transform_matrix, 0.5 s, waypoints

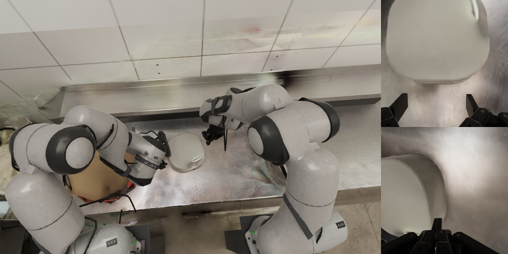R 448 -117 95, -27 32 -91, 14 -92 -37, 1. L 395 120 85, 8 -31 -95, -97 -23 -1, 85. Camera 28 1 1213, 42 -3 -91, -8 -100 -1
right matrix: 0.952 0.142 -0.270 0.448 0.229 -0.918 0.324 -0.117 -0.201 -0.370 -0.907 0.095; gripper: 0.001
left matrix: 0.215 -0.973 0.081 0.395 -0.922 -0.230 -0.312 0.120 0.322 -0.008 -0.947 0.085; gripper: 0.085

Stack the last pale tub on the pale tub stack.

right matrix: 0.955 0.162 -0.250 0.454 0.240 -0.915 0.324 -0.109 -0.176 -0.369 -0.913 0.037; gripper: 0.000
left matrix: 0.222 -0.973 0.062 0.399 -0.940 -0.231 -0.252 0.112 0.259 -0.002 -0.966 0.028
